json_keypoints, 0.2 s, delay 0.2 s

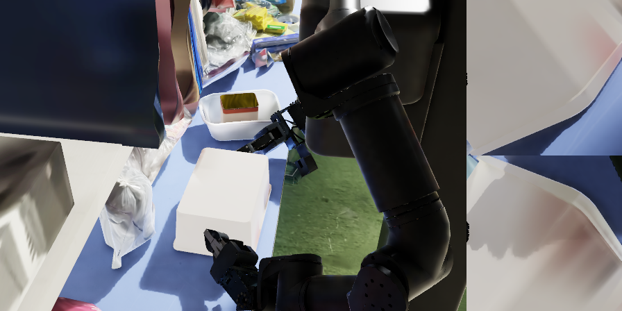R 196 -158 77, 70 71 -8, -40 47 79, 0. L 214 119 75, 58 -81 -8, 46 41 -79, 0. Camera 44 969 957, 12 -78 -61, -99 -15 0
{"right": {"points": [111.6, -243.1, 85.7, 199.7, -162.8, 68.8, 191.8, -153.3, 84.5]}, "left": {"points": [143.9, 215.9, 84.8, 218.3, 123.0, 67.0, 209.2, 114.8, 82.7]}}

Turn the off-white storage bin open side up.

{"right": {"points": [111.9, -239.3, 96.8, 198.6, -157.8, 78.3, 191.5, -148.9, 94.7]}, "left": {"points": [142.7, 210.1, 96.5, 216.3, 116.8, 77.1, 208.0, 109.0, 93.6]}}
